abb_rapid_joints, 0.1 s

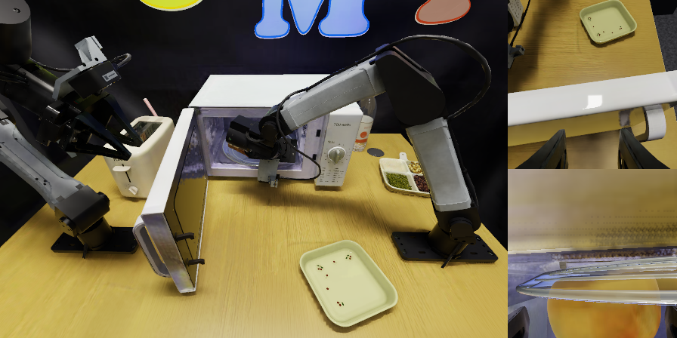R joints 69 124 90 -41 55 -109, 286 -28 87, 82 -15 -56, 17 99 -1, 89. L joints -112 41 69 -72 -16 -15, -27 216 297, -1 -74 -67, -100 2 0, 35. Camera -326 6 483, 79 4 -61, 4 -100 -2
T_ROB_R: MoveAbsJ [69.4,124.1,90.1,-41.0,54.9,-108.7], vmax, fine, tool0;
T_ROB_R: g_MoveTo 89.1;
T_ROB_L: MoveAbsJ [-112.3,41.1,68.8,-71.8,-15.7,-14.6], vmax, fine, tool0;
T_ROB_L: g_MoveTo 35.0;

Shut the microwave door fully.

T_ROB_R: MoveAbsJ [75.2,121.3,92.1,-51.6,55.1,-101.3], vmax, fine, tool0;
T_ROB_R: g_MoveTo 90.2;
T_ROB_L: g_MoveTo 35.7;
